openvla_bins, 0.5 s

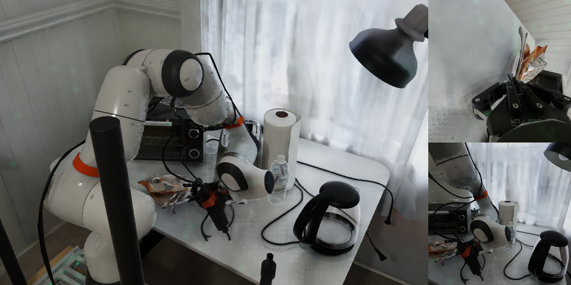R -85 198 1347, -73 24 64, -47 -85 -22, 6. Camera 923, 0 -84 -54

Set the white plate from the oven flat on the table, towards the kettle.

128 128 128 127 128 126 0
